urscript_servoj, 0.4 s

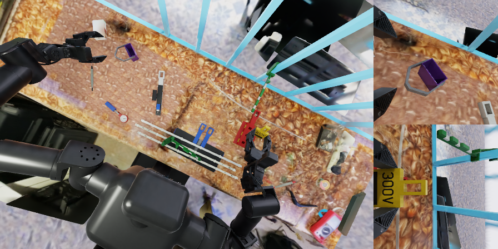R joints 18 -33 -26 -147 -68 67 -28, 427 -298 134, 82 7 -57, 8 -100 0, 62. L joints -37 115 -65 -104 37 -8 -26, 393 546 135, 58 -17 -80, -78 -41 -48, 79. Camera 295 32 996, -1 -1 -100, 52 -86 0
servoj([0.3114, -0.5734, -0.4545, -2.5663, -1.1925, 1.1668, -0.4837]) # right
rq_move(102) # right
servoj([-0.6446, 2.0043, -1.1337, -1.8130, 0.6485, -0.1467, -0.4534]) # left
rq_move(59) # left

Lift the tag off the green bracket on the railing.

servoj([0.2171, -0.6413, -0.5096, -2.4651, -1.4297, 1.2948, -0.6127]) # right
rq_move(205) # right
servoj([-0.5845, 2.0090, -1.0872, -1.8111, 0.5209, -0.1615, -0.4117]) # left
rq_move(57) # left
